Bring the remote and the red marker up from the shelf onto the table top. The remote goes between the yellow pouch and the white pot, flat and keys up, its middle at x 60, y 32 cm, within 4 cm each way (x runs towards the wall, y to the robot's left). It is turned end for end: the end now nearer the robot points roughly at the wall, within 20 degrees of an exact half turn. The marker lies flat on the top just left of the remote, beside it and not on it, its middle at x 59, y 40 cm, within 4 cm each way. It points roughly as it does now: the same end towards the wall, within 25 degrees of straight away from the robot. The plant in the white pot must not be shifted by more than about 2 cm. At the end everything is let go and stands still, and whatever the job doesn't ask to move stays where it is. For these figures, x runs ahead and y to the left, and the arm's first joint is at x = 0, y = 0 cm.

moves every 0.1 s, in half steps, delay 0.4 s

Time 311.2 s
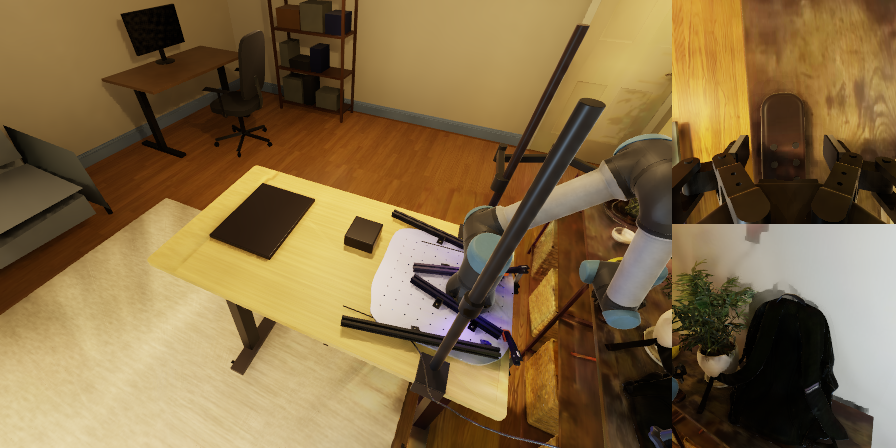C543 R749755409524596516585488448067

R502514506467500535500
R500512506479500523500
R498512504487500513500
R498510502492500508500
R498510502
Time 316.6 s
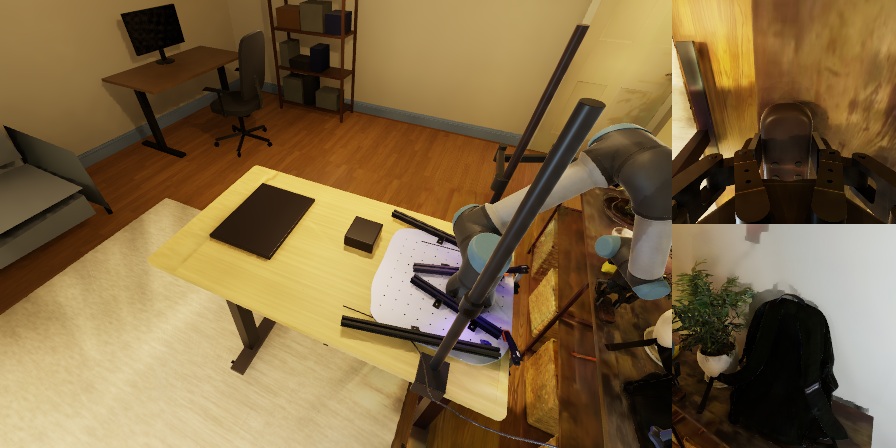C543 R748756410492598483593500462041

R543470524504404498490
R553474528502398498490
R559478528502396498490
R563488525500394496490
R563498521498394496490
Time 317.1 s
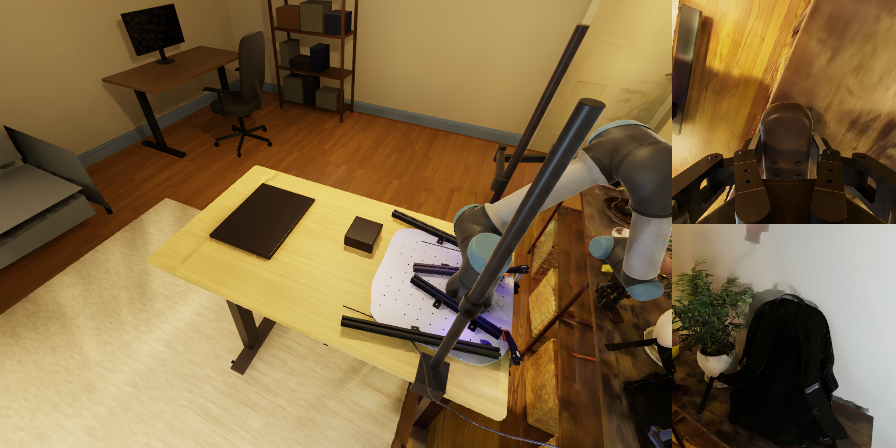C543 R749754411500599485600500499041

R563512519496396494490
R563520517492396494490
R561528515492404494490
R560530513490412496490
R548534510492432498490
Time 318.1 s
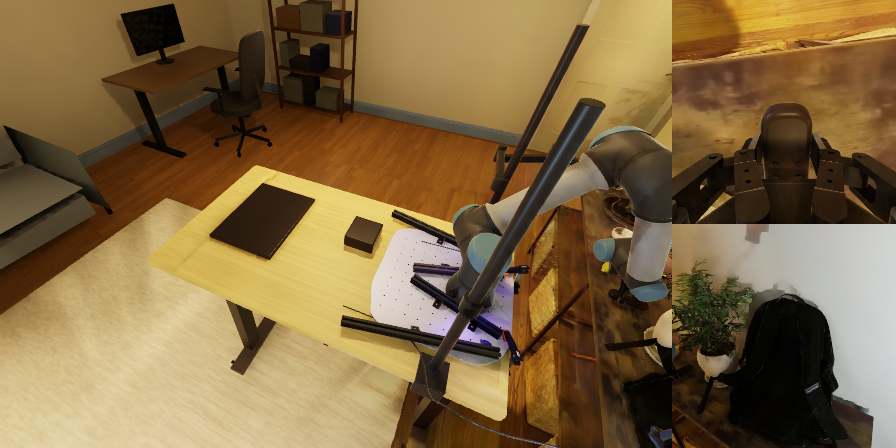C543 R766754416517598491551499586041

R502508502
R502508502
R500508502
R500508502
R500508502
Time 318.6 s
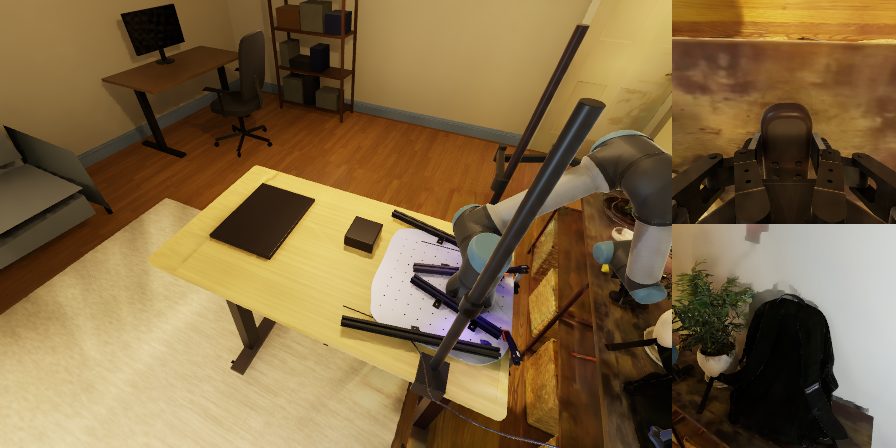C543 R768756417518598491543500590041

R500510502
R500512502
R500514500
R502512500
R502512500
R502512500
R502512500
R500512500
R500512500
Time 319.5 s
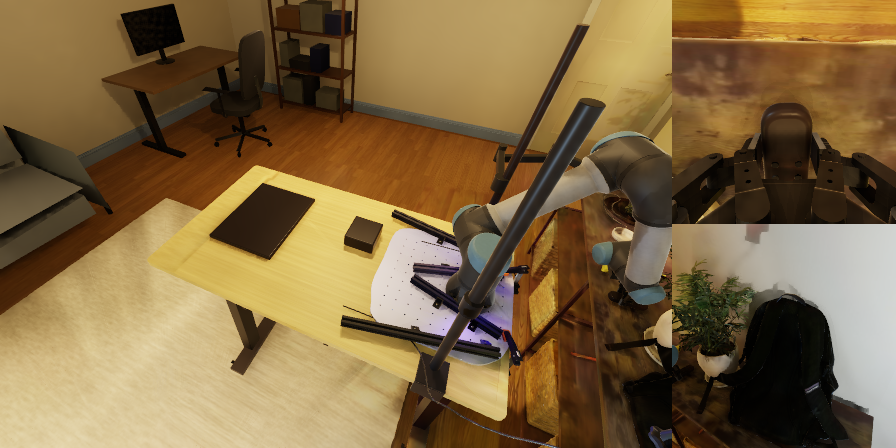C543 R768757417518598491543500590041

R500512502
R502512502
R502512502
R502512500
R500500500
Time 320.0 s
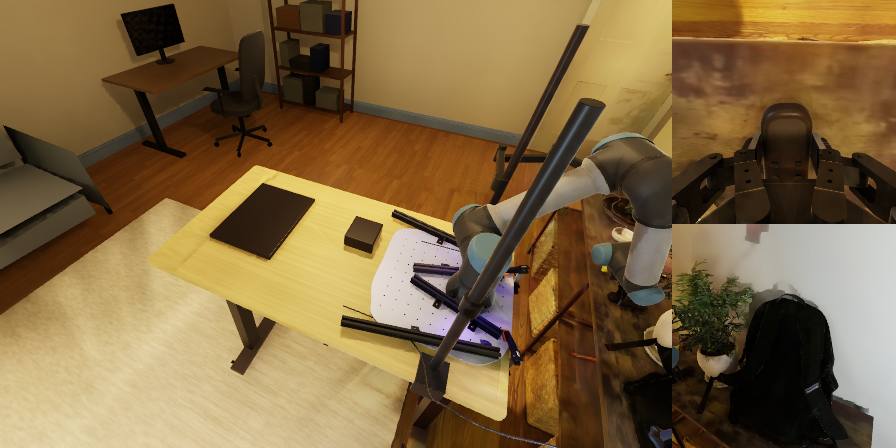C543 R768759417518598491543500590041

R500500500
R498498500
R498496500
hold
R500496500500500500525
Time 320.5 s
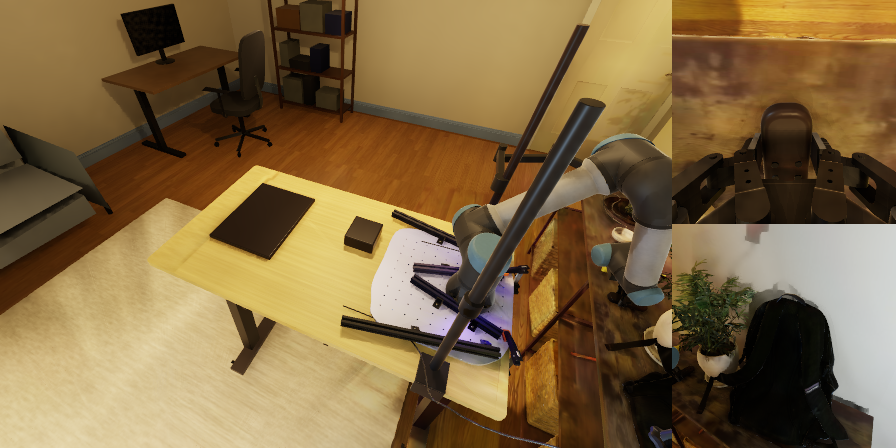C543 R769759417519598491543500590041

R500498500500500500525
R500498500500500500525
R500498500500500500525
R500498500500500500525
R500498500500500500513
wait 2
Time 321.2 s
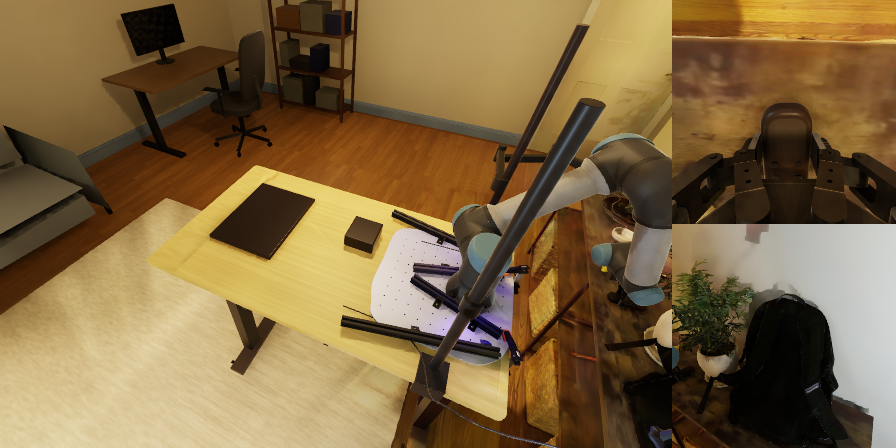C543 R769759417518598491543500590054

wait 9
R496484500500502500500
R492468500502504498500
R470450501508514494500
R448436502516526491500
R414446506525540487500
R384458509529552485500
R355492522531562485500
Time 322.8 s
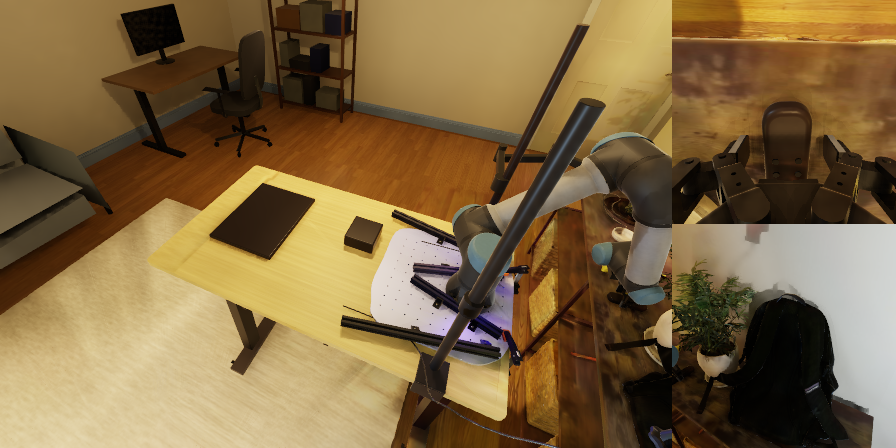C543 R768756417519598491544500590066

R334522533531570485500
R342558545529574485500
R356584554527578485500
R391616560527584485500
R423642563527592485500
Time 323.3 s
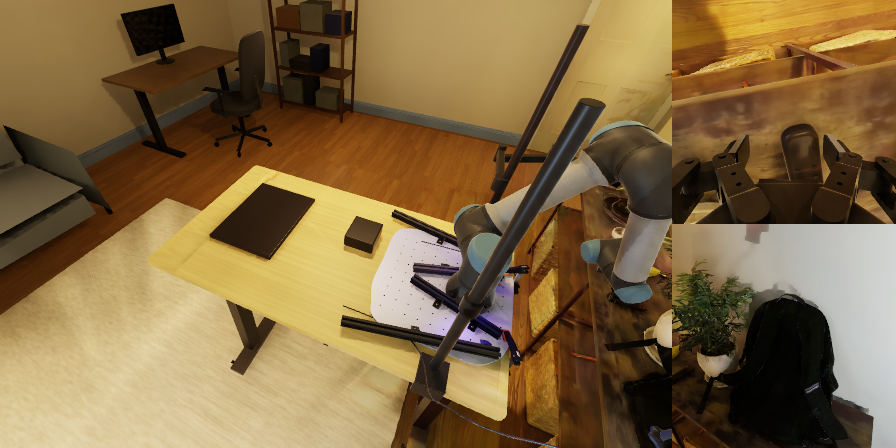C543 R752751419524597499564485576066

R460662556527600485500
R484674549527606483500
R501674532529608479500
R509668516529608475500
R514658497531608471500
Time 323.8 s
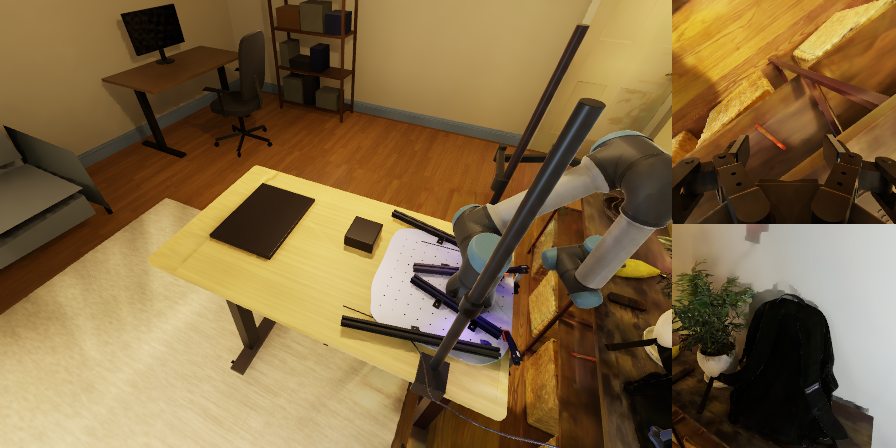C543 R735766428532595500587471539066

R517650481533606467500
R522640463537606466500
R526636449540606462500
R535626435544606460500
R541618424548604458500
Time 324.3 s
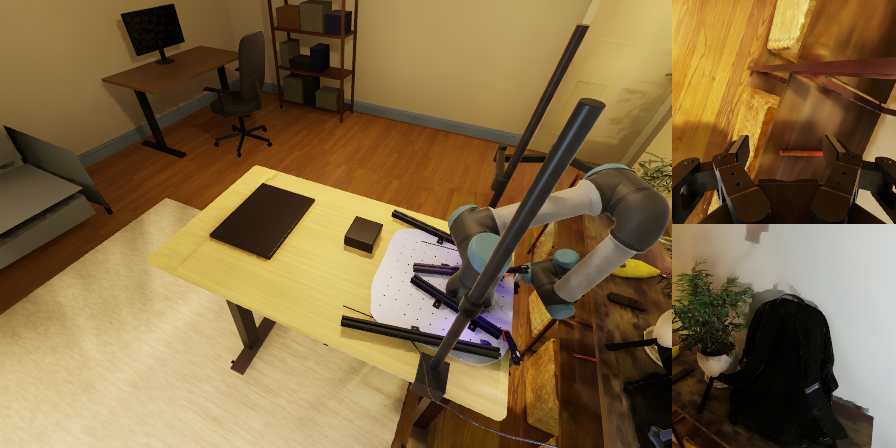C543 R736791431541591494589458481066

R548604414552602456500
R552590408554600456500
R558578402556598454500
R564566399558596454500
R570562397560592454500
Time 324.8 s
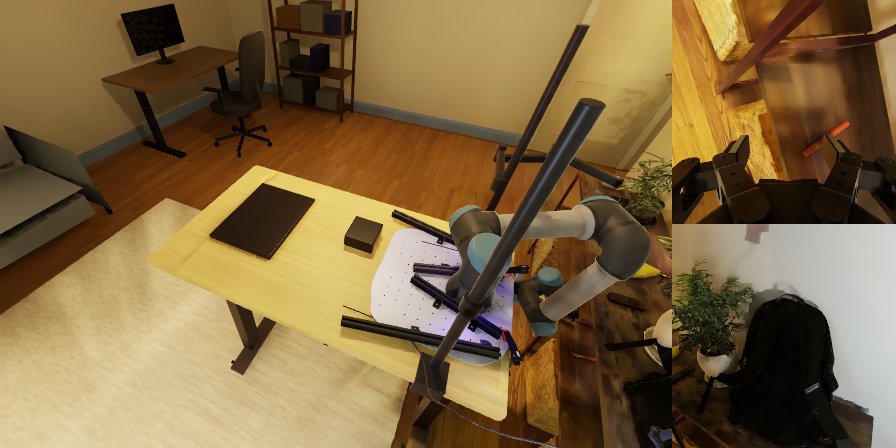C543 R742810423554583487554453430066

R574558395562588455500
R574558403558578458500
R572556409554568462500
R561552428541552470500
R550546444531536477500
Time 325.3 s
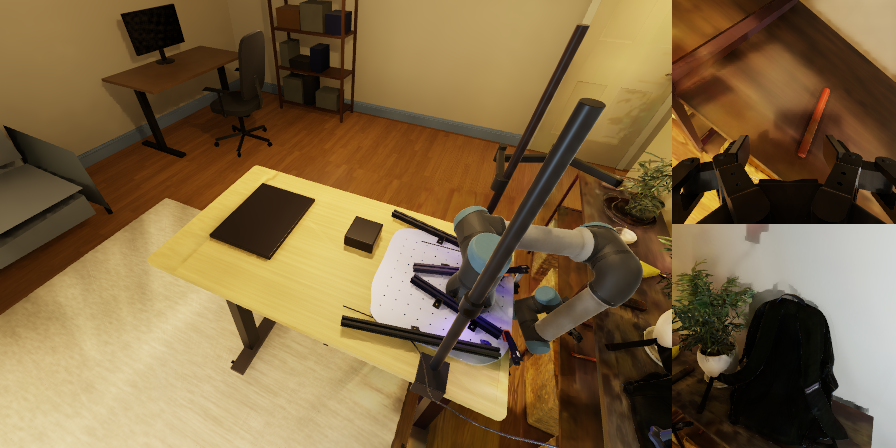C543 R752820408565574480502472404066

R534536463519522487500
R519526477510514492500
R509518486506508496500
R500512494
R496510496
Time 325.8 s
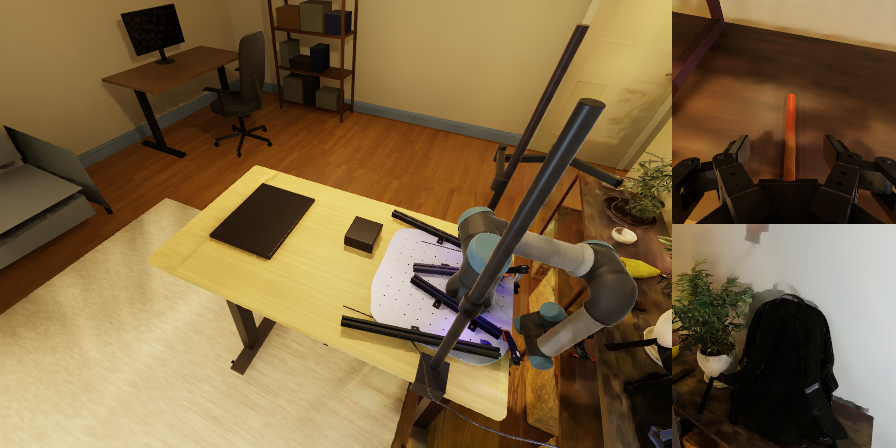C543 R762827397570567477471497404066

R496508498
R494508498
R496506498
R494506498
R494506498
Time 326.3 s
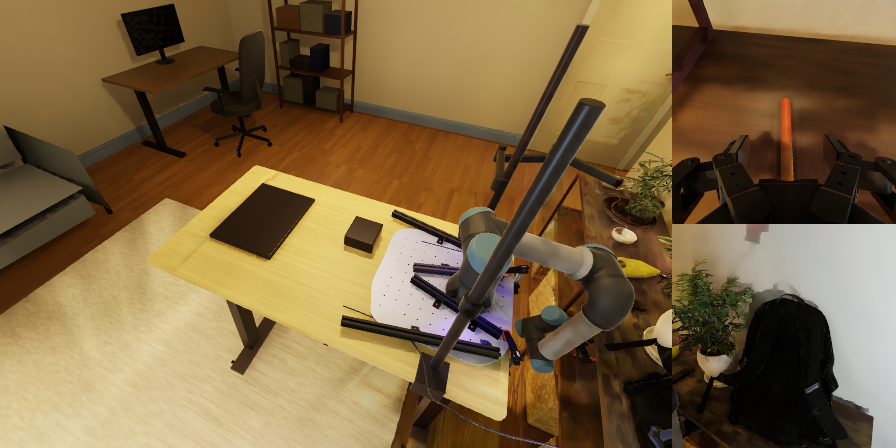C543 R763828396571566476468500405066

R494506498
R496506498
R496506498
R496506498
R496506498
R496506498
R496506498
R498504498
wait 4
R502500500500498500468
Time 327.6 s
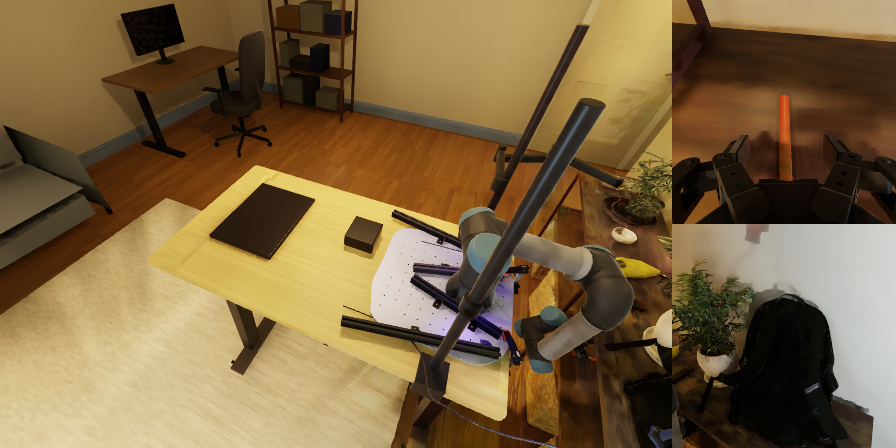C543 R763829396571567476468500405066

R502502500500498500468
R504504498500498500468
R504504498
R504506500500500500475
R504506500500500500489
R504506500
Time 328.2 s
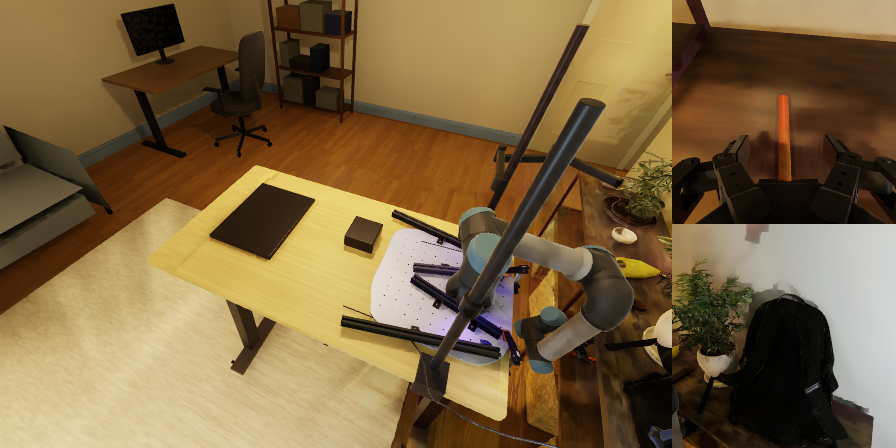C543 R763829395571567476468500405059

R504508500
R504508500
R504508500
R504508500
R504506500
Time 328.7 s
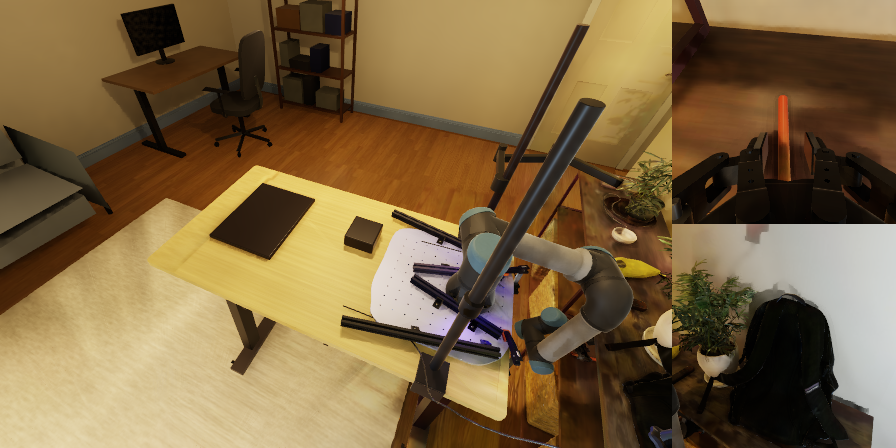C543 R764830395571567476468500405034

R504506500
R504506500
R504508500500498500500
R504508500
R504508500
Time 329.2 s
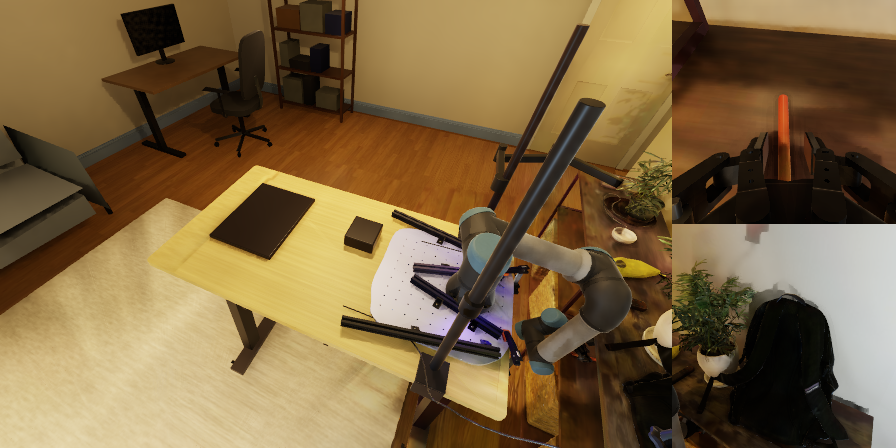C543 R764831395571567476468500405034

R504508500
R504508500
R504508500
R504506500
R504506498
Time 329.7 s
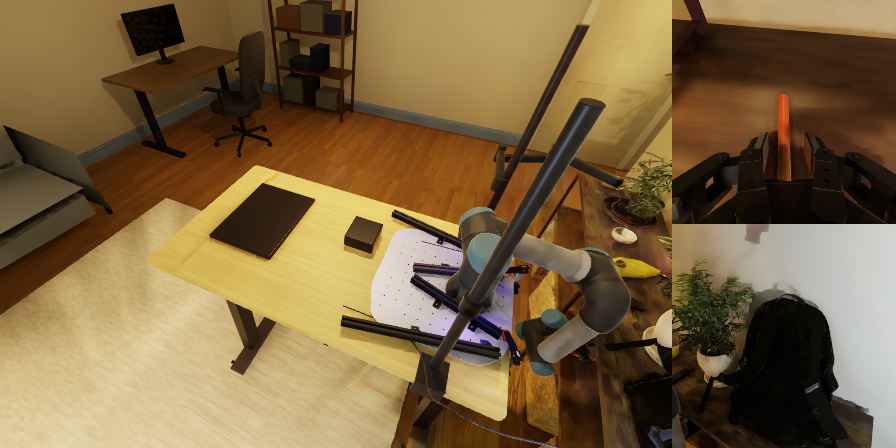C543 R765832395571567476468500405034

R504506498
R504508500
R504508500
R504508500500498502500
R506508500
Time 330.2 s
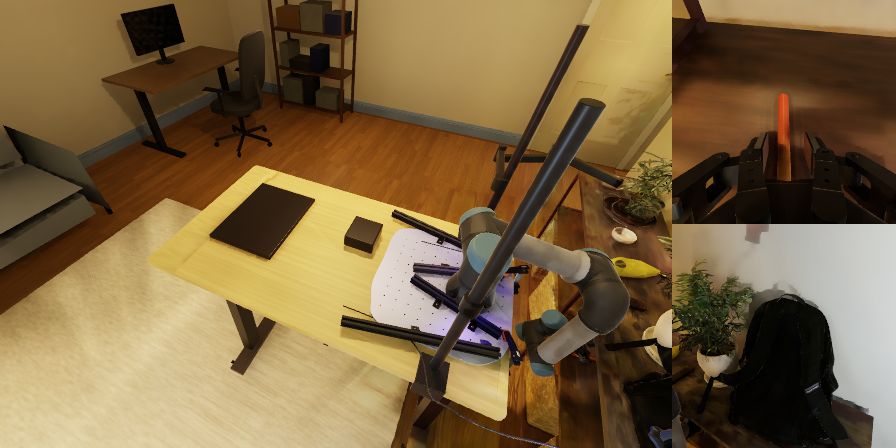C543 R766833394571566476468500405034

R506508500
R500500500500500500500
R500500500
R500498500
hold
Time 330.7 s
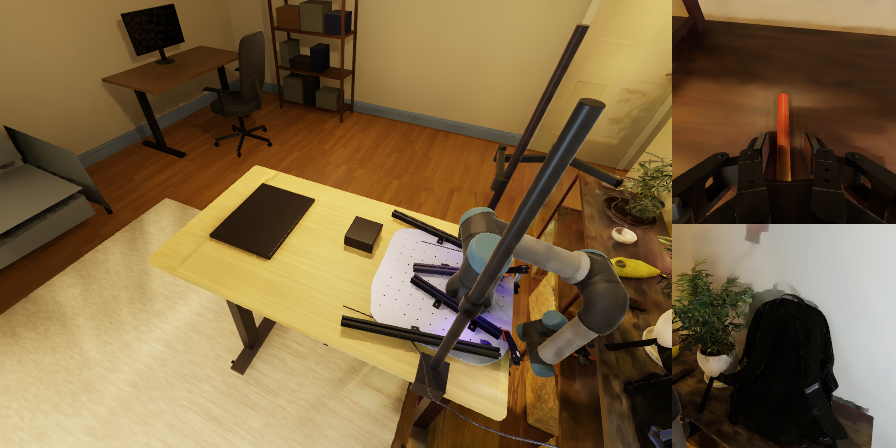C543 R766834394571567477469500405034

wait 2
R500496500500500500466
R500494500500500500466
R500494500500500500466
R502494500
R502496500500500500473
R502496500500500500488
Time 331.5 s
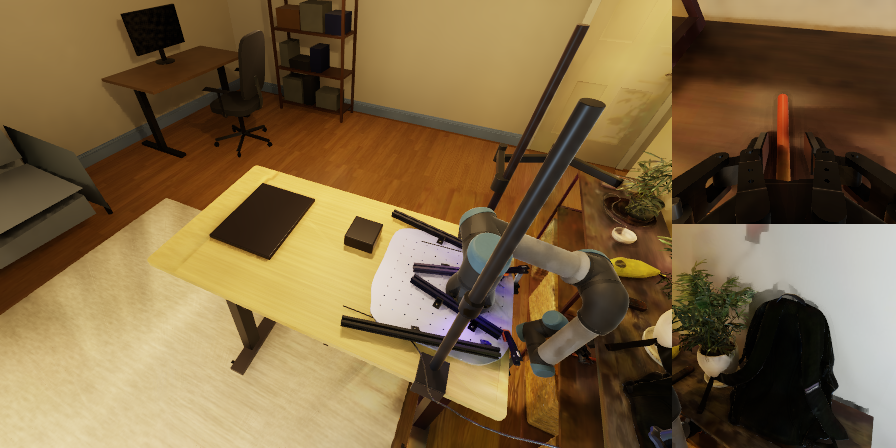C543 R766834394571567477468500405034

R502494500500500500489
R502494500500500500489
R502494500
R502494500
R504494500
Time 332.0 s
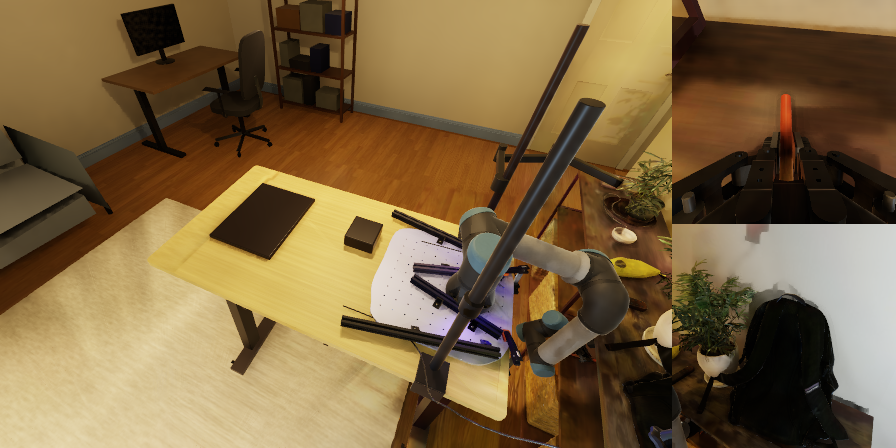C543 R766834394571567477468500405011

R504496500
R504496500
R504496500
R504496500
R504496500
R502496500
R502498502
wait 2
R494486508
R485474513502500502490
R460456538504498506490
R437444561506498510490
R408430594507496514490
R387420621511494520490
R380404639513492525490
R380390649515490531490
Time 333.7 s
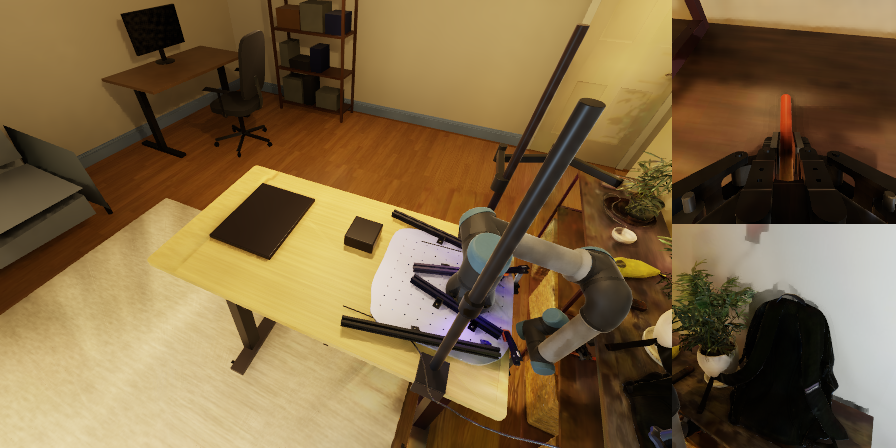C543 R763830396570568477468501405011

R394368646517488535490
R408352638518486539490
R427330617520484543490
R442314598522480545490
R453296570524478543490
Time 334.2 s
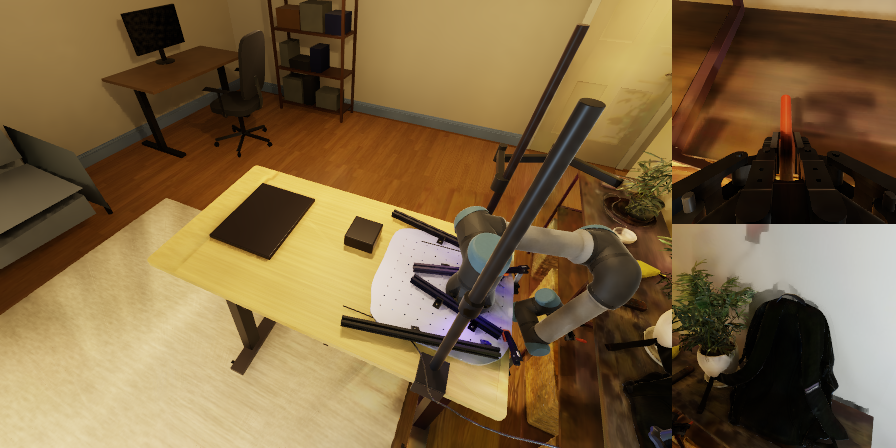C543 R749818413562576483471503404011

R458284550524478541490
R455278530523478533490
R449276514521480525490
R456290498517484513490
R462306488512488503490
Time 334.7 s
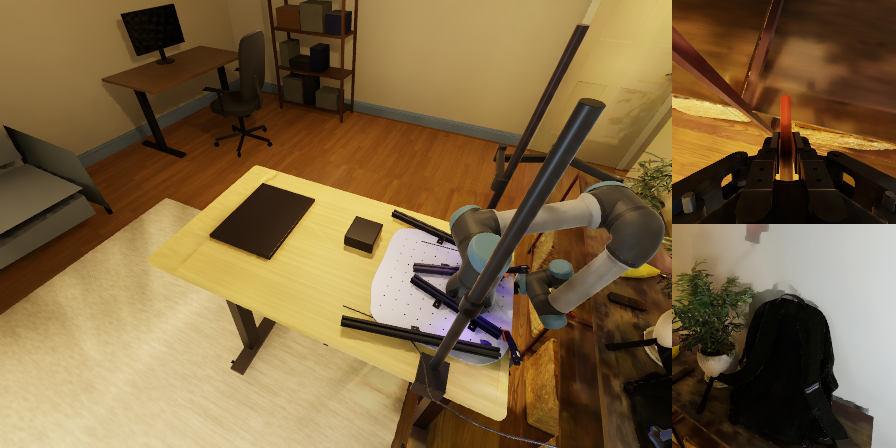C543 R738789431543590499480508402011

R495336476506494490490
R523362469501500482490
R576394459495504474490
R620418453491510466490
R662446455488512459490
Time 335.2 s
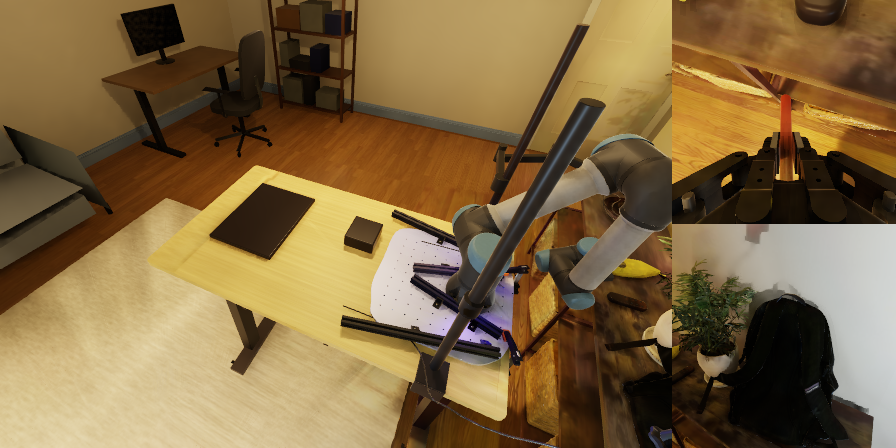C543 R733757432535593510487515402011

R694466460484514455490
R705490475482516455490
R709508491482518457490
R686528512480520459490
R661542527478520463490
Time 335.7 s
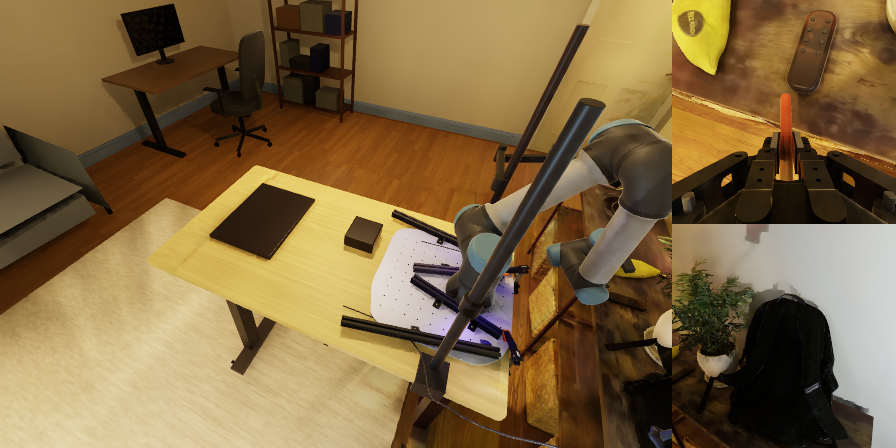C543 R748744425549587505486514402011

R619556537475522469490
R584568544475522475490
R550568538481516481490
R529568531487512487490
R513552521492508492490
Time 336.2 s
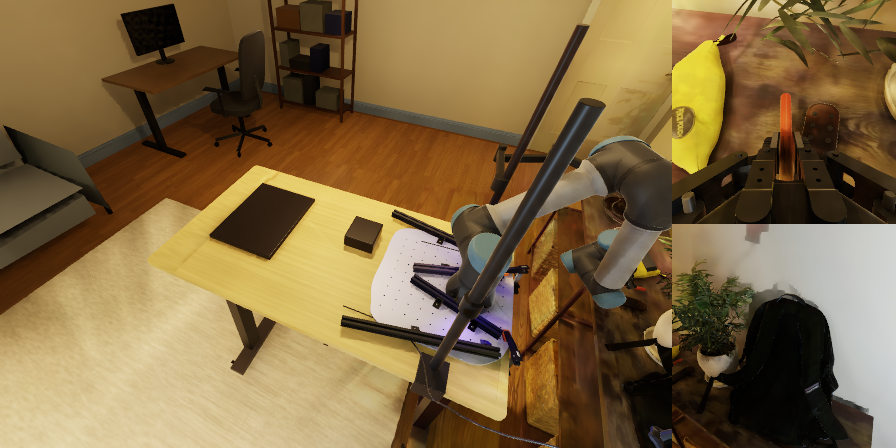C543 R777746425567574490478507403011

R505536512494504496490
R502522506
R500514504
R500510502
R500508502
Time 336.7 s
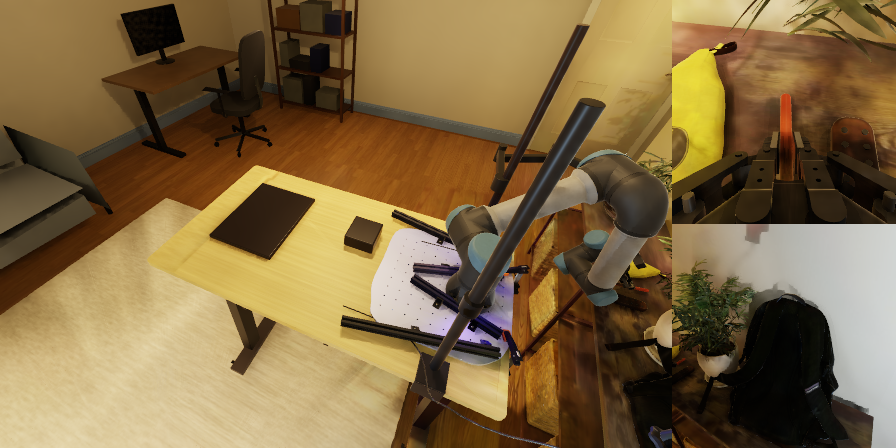C543 R783754430571567479471501404011

R500506502
R500504502
hold
hold
hold
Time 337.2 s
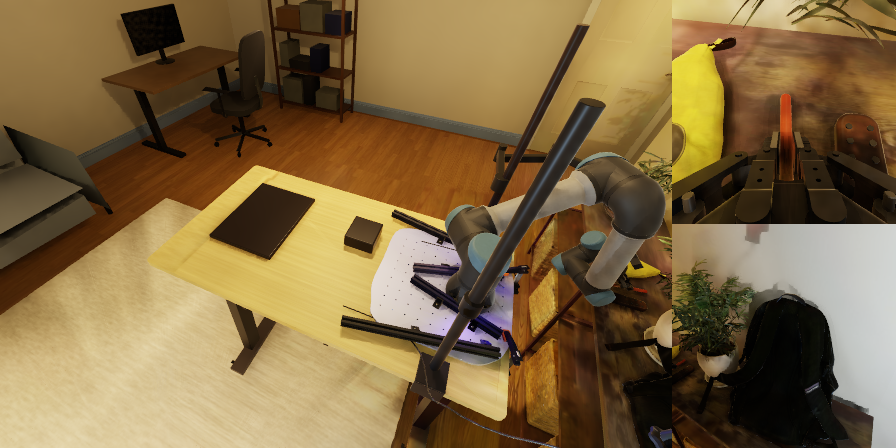C543 R783756430571567478471500404011

hold
R500502500
R500504500
R500506500
R500506500
R500508500
R500508500
R500508500
R500508500
R500508500
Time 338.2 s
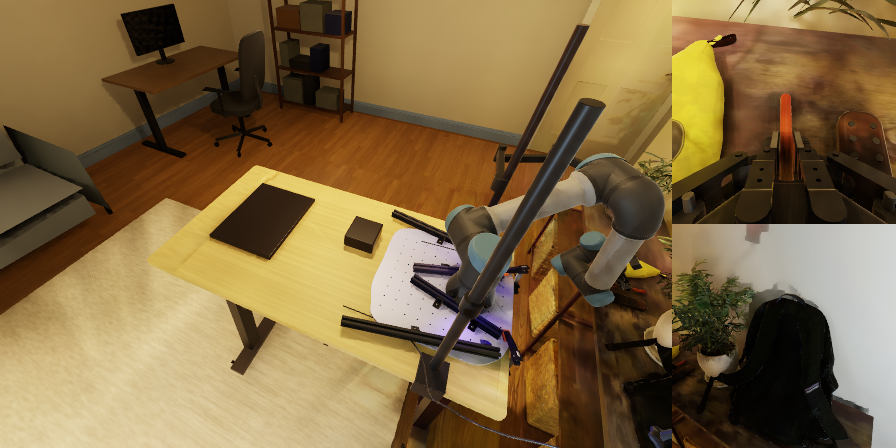C543 R783757430571567478471500404011

R500508500
R500508500
R500510500
R500500500
hold
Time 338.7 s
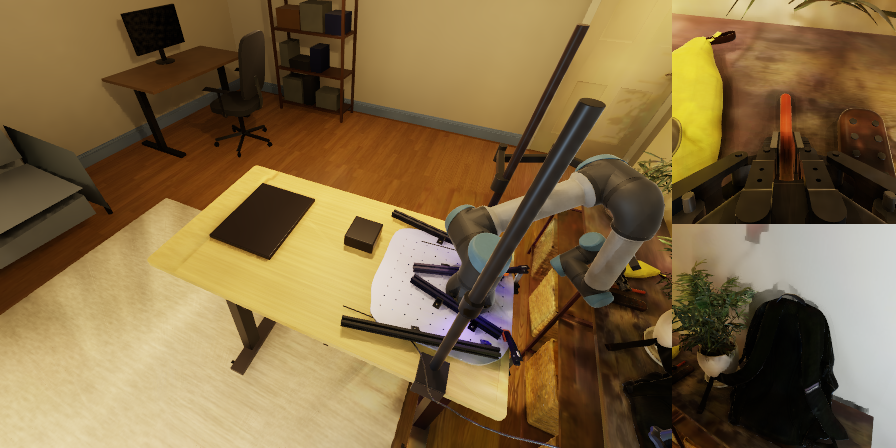C543 R783758430571567478471500404011

R498498500
R498496500
R500494498
R500496498
R500496498
R500496498
R500496500
R500496500500500500524
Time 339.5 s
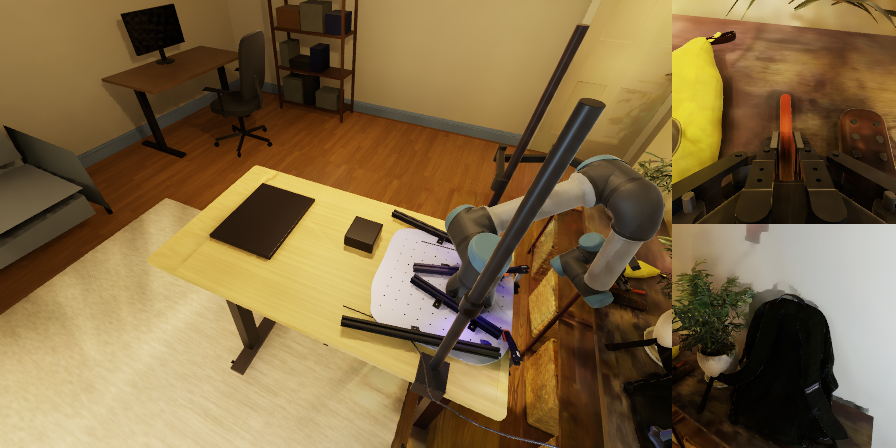C543 R783758430571567478471500404011

R500496500500500500524
R500496498500500500524
R500496498500500500524
R500496498500500500522
R502496500500500500507
R502494500
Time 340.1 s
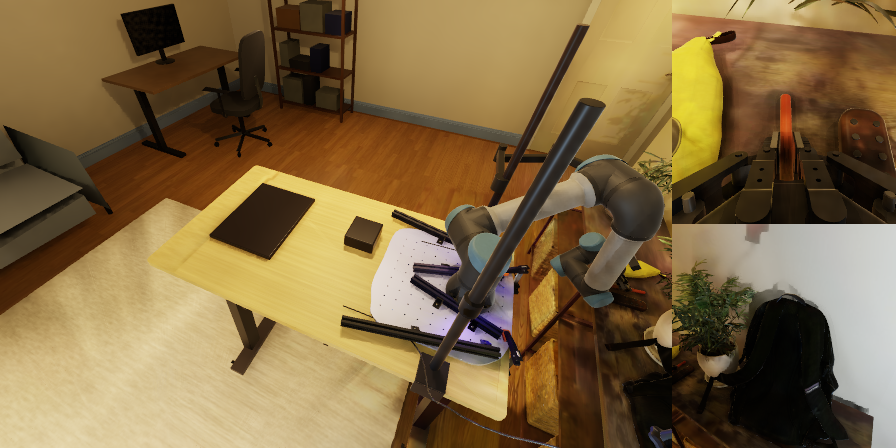C543 R783758430571567478471500404013

R502494500
R502496498
R502496498
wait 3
R498482498
R496470498498498498500
R495440486494488500500
R493414476490478500500
R486410461488474501500
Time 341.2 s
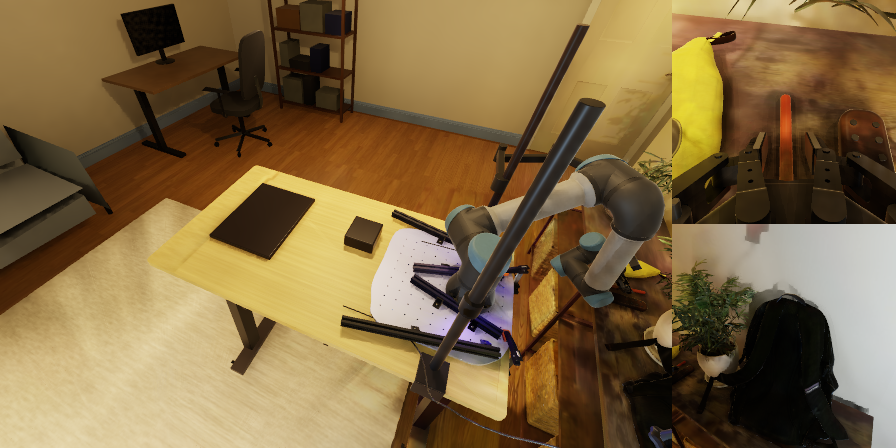C543 R783757430571567478471499404035

R478414451490472504500
R450444442498480508500
R424472439505490514500
R402498442515504521500
R388516447521514525500
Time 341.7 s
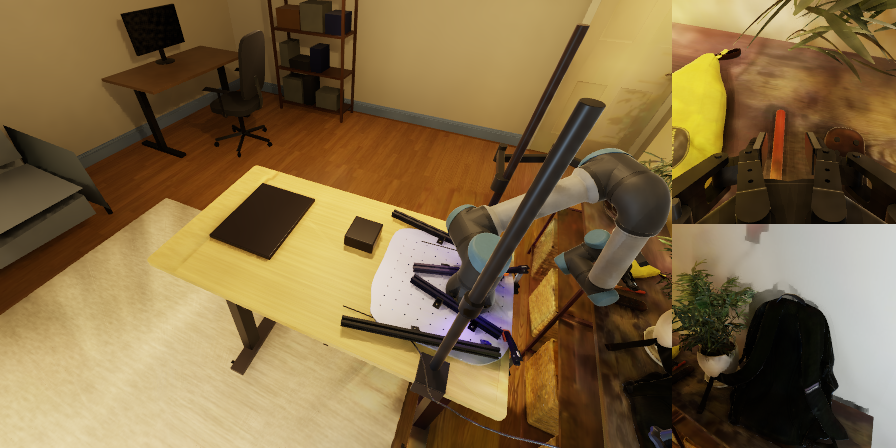C543 R782747427573566482480496402035

R396514458521518527500
R407506466519520529500
R429486485513516531500
R446470500509514532500
R459472514505512530500
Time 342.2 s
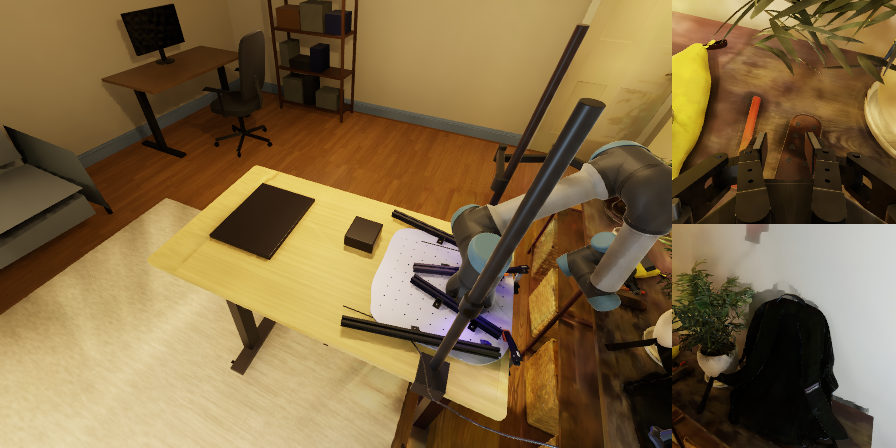C543 R770745418566574487481499402035

R467478525503510526500
R477488523501508518500
R485494517501506512500
R492498512500502506500
R498498506
